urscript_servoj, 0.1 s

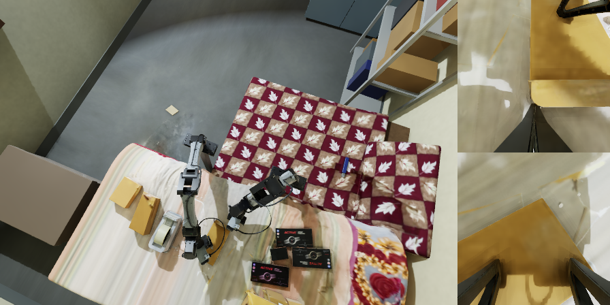R joints 21 152 114 -20 -21 -26, 545 -8 52, 33 51 -79, 81 -58 -4, 71. L joints -37 128 41 44 -23 -21, 375 77 39, 77 -10 -63, -12 -99 2, 0. Camera 326 39 1331, -27 -11 -96, -37 93 0
servoj([0.3648, 2.6602, 1.9983, -0.3483, -0.3733, -0.4624]) # right
rq_move(71) # right
servoj([-0.6504, 2.2315, 0.7073, 0.7738, -0.3940, -0.3652]) # left
rq_move(255) # left

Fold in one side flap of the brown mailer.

servoj([0.3653, 2.6767, 1.9942, -0.3702, -0.3671, -0.4549]) # right
rq_move(70) # right
servoj([-0.6744, 2.2723, 0.7429, 0.7635, -0.4280, -0.3899]) # left
